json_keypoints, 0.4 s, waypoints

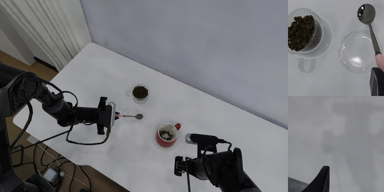R 314 -98 193, 12 5 -99, 37 -93 0, 99. L 369 256 114, 57 -40 -72, -81 -39 -43, 10. Camera 142 10 823, 45 23 -86, 48 -87 2
{"right": {"points": [299.1, -103.1, 312.2, 291.7, -42.4, 193.1, 336.0, -152.7, 193.4]}, "left": {"points": [300.4, 303.6, 200.4, 356.8, 250.0, 107.9, 381.3, 261.6, 120.9]}}

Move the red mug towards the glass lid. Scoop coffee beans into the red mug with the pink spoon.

{"right": {"points": [299.1, -103.0, 312.3, 291.5, -41.9, 193.2, 336.2, -153.0, 193.5]}, "left": {"points": [329.0, 359.4, 179.8, 381.5, 296.5, 91.6, 398.7, 301.9, 100.2]}}
